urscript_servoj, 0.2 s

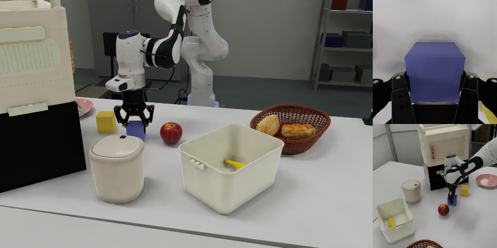R joints -6 20 -4 -111 3 131 -27, 610 -102 31, 0 2 -100, 26 -97 -2, 57. Camera 1601 358 542, -88 -24 -41, -27 96 0
servoj([-0.0999, 0.3441, -0.0757, -1.9299, 0.0532, 2.2824, -0.4679])
rq_move(90)

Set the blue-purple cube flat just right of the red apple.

servoj([-0.0915, 0.3407, -0.0828, -1.9330, 0.0230, 2.2849, -0.4549])
rq_move(206)
